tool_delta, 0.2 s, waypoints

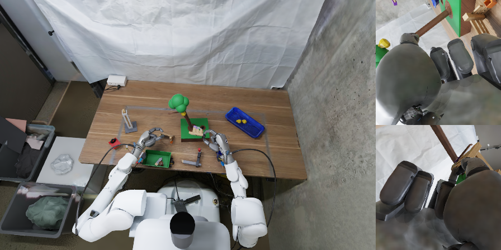R 112 1092 584, -89 18 43, -30 47 -83, 11, tips -25 -156 231, -24 -173 232, -7 -141 131, 15 -145 126, 32 -145 125. L -135 1121 610, 97 9 22, -23 40 88, 32, tips -49 140 238, -48 180 238, -17 134 146, 1 139 144, 16 149 121. Camera 1299, 2 86 51, 100 -2 0

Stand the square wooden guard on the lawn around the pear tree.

R500500500500500500489i500500500m500500500 L495486515502488485502t500500500i500500500
